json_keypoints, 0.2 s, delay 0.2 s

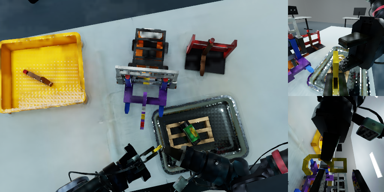R 148 -43 215, 53 85 -1, 0 0 100, 47. L 150 1 192, 37 -91 -18, -92 -38 1, 7. Camera 172 24 992, 20 -4 -98, -19 -98 0
{"right": {"points": [84.6, -145.1, 216.0, 147.9, -43.4, 182.0, 148.2, -43.1, 248.5]}, "left": {"points": [105.5, 110.6, 214.0, 137.6, -3.8, 192.4, 163.0, 6.7, 192.1]}}

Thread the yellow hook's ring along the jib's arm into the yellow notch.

{"right": {"points": [79.8, -151.6, 217.8, 143.1, -49.8, 183.2, 143.5, -49.6, 251.0]}, "left": {"points": [105.7, 110.4, 214.1, 141.2, -2.6, 192.4, 159.7, 5.0, 192.2]}}
